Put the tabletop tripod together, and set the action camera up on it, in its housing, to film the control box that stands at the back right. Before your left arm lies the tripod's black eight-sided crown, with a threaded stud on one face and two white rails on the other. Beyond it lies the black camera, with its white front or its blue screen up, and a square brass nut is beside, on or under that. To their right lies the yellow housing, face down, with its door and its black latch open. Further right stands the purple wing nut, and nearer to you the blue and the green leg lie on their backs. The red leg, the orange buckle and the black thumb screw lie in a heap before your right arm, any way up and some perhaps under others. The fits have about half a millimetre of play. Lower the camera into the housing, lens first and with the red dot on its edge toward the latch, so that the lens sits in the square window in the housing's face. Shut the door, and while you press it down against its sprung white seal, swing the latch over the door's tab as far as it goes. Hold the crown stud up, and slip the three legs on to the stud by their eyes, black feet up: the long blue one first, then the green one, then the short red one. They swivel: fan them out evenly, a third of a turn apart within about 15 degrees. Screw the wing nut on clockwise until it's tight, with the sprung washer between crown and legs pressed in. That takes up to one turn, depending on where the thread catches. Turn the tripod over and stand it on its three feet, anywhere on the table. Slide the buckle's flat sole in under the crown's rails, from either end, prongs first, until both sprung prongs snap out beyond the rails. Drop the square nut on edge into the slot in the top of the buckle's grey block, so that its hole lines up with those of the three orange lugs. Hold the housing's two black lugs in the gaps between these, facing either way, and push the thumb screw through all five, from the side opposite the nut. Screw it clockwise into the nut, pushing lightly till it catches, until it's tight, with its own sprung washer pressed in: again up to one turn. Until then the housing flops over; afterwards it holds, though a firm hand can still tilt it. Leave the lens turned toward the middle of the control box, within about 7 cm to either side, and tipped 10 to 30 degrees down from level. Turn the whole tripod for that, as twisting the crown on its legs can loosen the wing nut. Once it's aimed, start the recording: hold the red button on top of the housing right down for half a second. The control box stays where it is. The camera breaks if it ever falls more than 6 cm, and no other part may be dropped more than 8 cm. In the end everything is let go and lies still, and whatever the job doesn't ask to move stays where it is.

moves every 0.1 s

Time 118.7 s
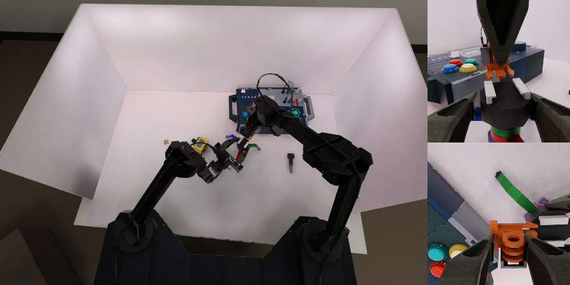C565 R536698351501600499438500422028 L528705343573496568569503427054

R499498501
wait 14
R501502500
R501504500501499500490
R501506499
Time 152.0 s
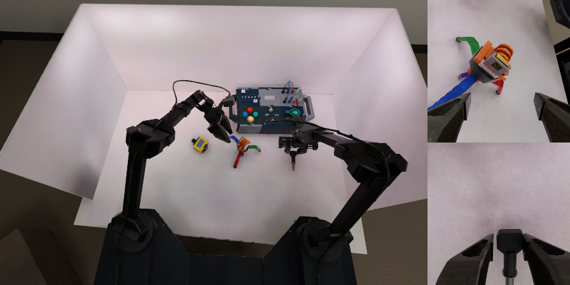C565 R585718336513599496598486488029 L512695344561560448491441420068

L485510498485476532500
L484509499487474532500
L483509499488473531500
L482509500490471530500
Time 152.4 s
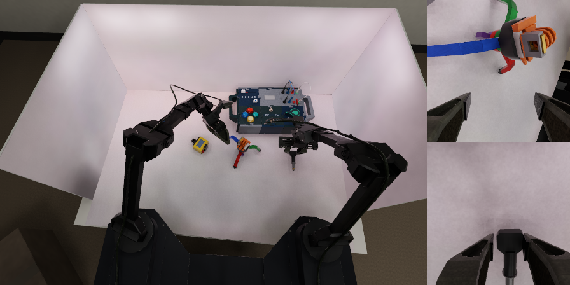C565 R585718336513599496598486488029 L506700343549574454543434439068

L480508501492470530500
L480506502493469529500
L480506503494468528500
L479505504496466527500
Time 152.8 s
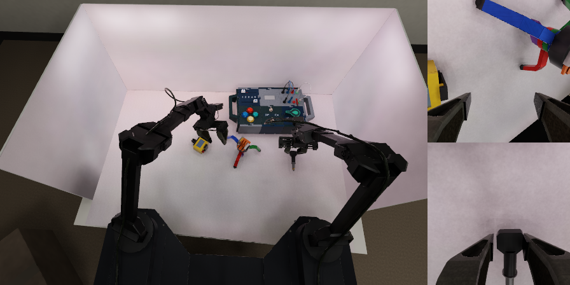C565 R585718336513599496598486488029 L499704342535586463584453472068

L478505505498465526500
L478503505500464525500
L478503506502464524500
L478501507504463522500
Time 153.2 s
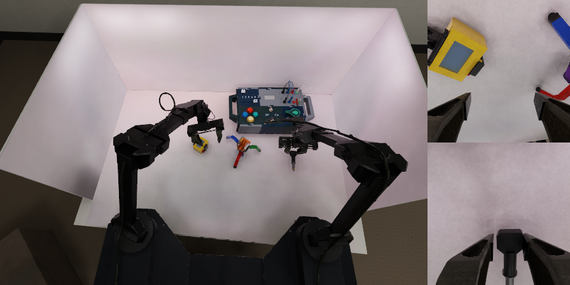C565 R585718336513599496598486488029 L492706343521594474597483518068

L478500508505462520500
L478499509507461518500
L478499509509460517500
L480499510510461515500
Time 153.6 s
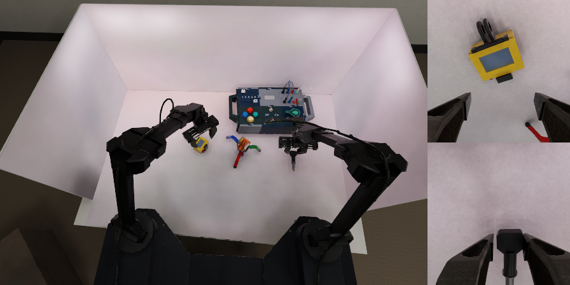C565 R585718336513599496598486488029 L484707345508599488577502564068

L482499510511463513500
L486510508509474508500
L491521506507484505500
L494523504504493503500
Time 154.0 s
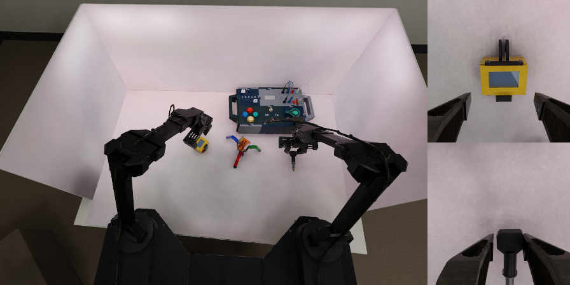C565 R585718336513599496598486488029 L481710348501600500553500585068

L496522501501498502500
L498514500
L498509500
L498505499
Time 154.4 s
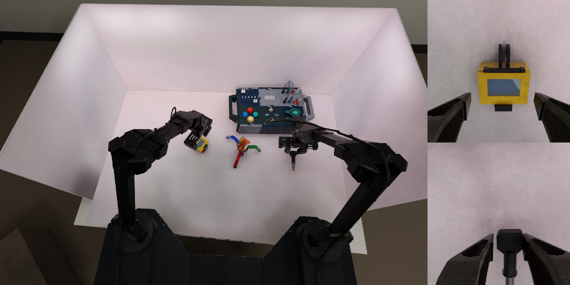C565 R585718336513599496598486488029 L480714348500600500553500585068

L498505499
L497505500
L498504500
hold
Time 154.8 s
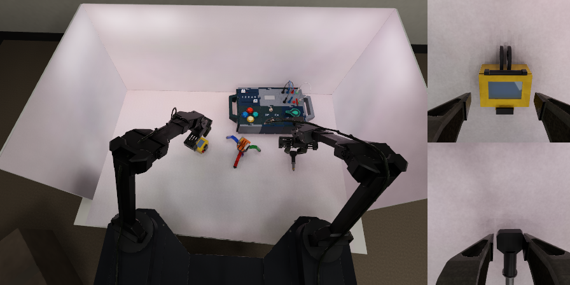C565 R585718336513599496598486488029 L480715348499600500553500585068

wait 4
L500502500
L500505500
L500510500
L499512500
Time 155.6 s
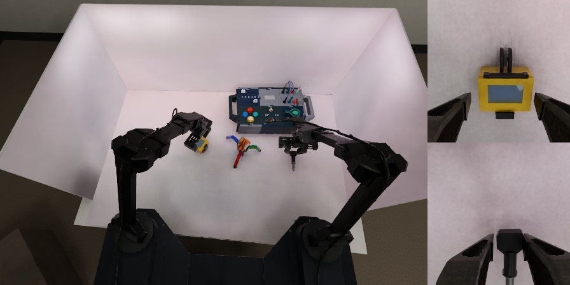C565 R585718336513599496598486488029 L480717348499600500553500585068

L499510499
L499508500
L500508500
L500508500
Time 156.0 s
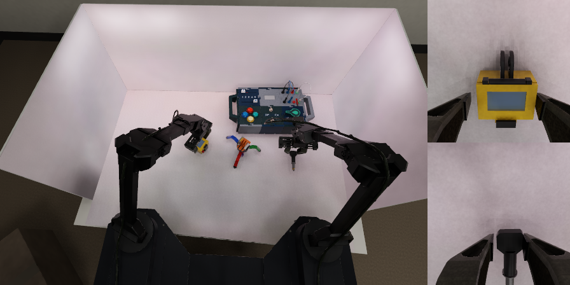C565 R585718336513599496598486488029 L480720348499600500553500585068

L499508500
L500507500
L500507500
L500504500
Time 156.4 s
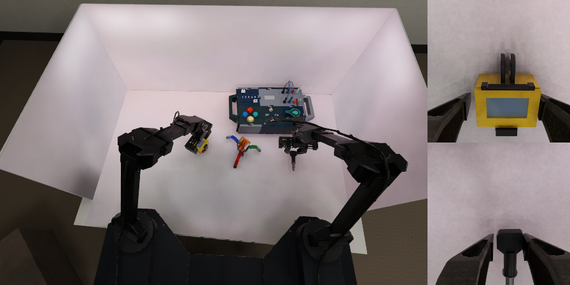C565 R585718336513599496598486488029 L480723348499600500553501585068

hold
hold
hold
hold
L500500500500500499481
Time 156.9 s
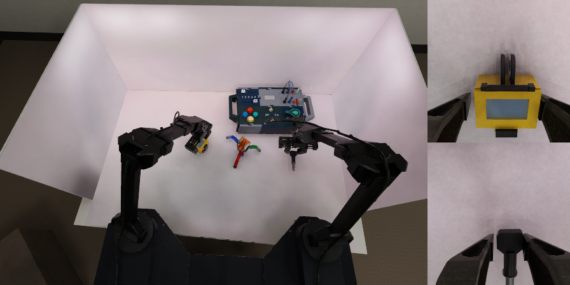C565 R585718336513599496598486488029 L480723348499600500553500585064

L499500500500500499481
L499500501500500500489
L499500500500501500490
L500500500500501500490
hold
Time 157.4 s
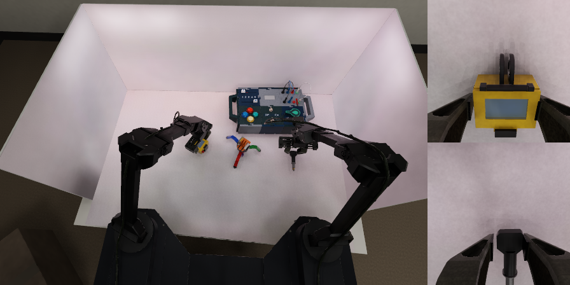C565 R585718336513599496598486488029 L480723348499600500553500585060

R499499498499507501490 L500494500
R498497495497514501490 L499487500
R494495490492527502490 L509473505504497496490
R490493488489536502490 L518460510509493493490
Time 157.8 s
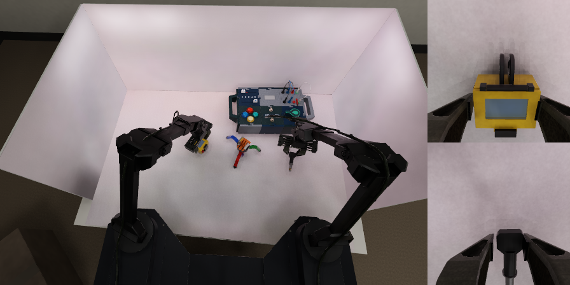C565 R583717334510599488593487467029 L481720348501600501551499586060

R486494484485541502490 L538451516516486485490
R484496481483542501490 L553447519521482479490
R482496480480541501490 L563444517522479474490
R480494481478540500490 L564442514521478471490
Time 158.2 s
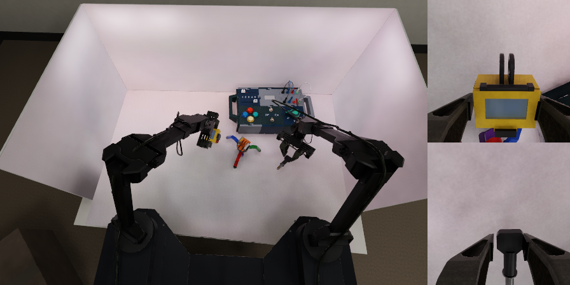C565 R576714327496594467566478428029 L498704353522594524525470592060

R478492482476539500490 L561440510518476467490
R477490483474538499490 L559438506516476465490
R476488484471536498490 L554439500512476462490
R475486485469535498490 L550441496510476461490
